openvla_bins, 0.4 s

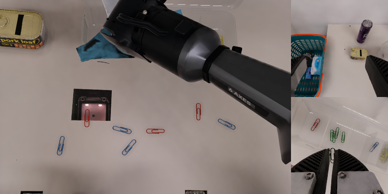R -26 -97 686, -7 -6 100, 93 -37 5, 6. L -328 -77 387, -5 -55 83, 100 -1 5, 94. Camera 699, 7 -34 -94

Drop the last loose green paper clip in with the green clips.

127 121 135 131 130 135 6 128 128 128 128 128 128 255
